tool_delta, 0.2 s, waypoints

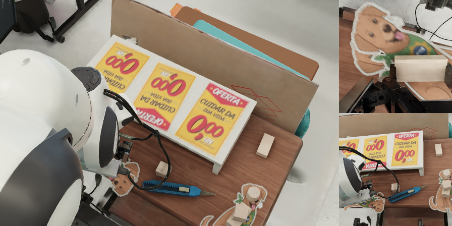R -155 934 427, 0 100 1, -97 -1 26, 60. Camera 962, 0 86 51, 100 0 0

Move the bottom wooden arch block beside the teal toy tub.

R496473426501501499460
